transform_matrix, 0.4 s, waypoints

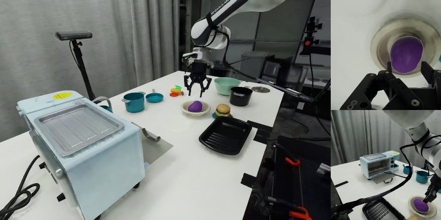R 589 -246 96, -3 28 -96, -98 -19 -3, 55. Camera 289 507 431, 48 -74 -46, -85 -53 -3
matrix: 0.187 -0.982 -0.026 0.589 -0.941 -0.187 0.282 -0.246 -0.282 -0.029 -0.959 0.096; gripper: 0.055

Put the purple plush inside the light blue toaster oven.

matrix: -0.204 -0.975 0.083 0.579 -0.906 0.221 0.362 -0.245 -0.371 -0.001 -0.929 0.101; gripper: 0.088
